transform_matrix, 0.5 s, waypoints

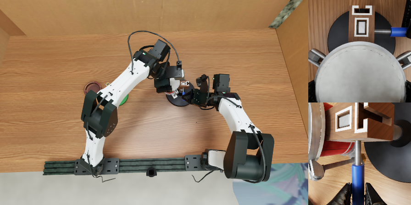R 291 -165 110, 33 67 -67, -1 -71 -71, 11. L 359 -92 139, 0 -48 -88, -100 -1 0, 88. Camera 4 -19 907, 32 0 -95, -3 -100 -1
right matrix: 0.945 -0.006 0.327 0.291 -0.236 -0.706 0.667 -0.165 0.227 -0.708 -0.669 0.110; gripper: 0.011
left matrix: 0.012 -1.000 0.001 0.359 -0.879 -0.011 -0.476 -0.092 0.476 0.004 -0.879 0.139; gripper: 0.088

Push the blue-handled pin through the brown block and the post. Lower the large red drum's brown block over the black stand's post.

right matrix: 0.944 -0.001 0.330 0.293 -0.233 -0.711 0.664 -0.165 0.234 -0.704 -0.671 0.109; gripper: 0.000
left matrix: 0.017 -1.000 0.000 0.358 -0.884 -0.016 -0.468 -0.090 0.467 0.008 -0.884 0.136; gripper: 0.047
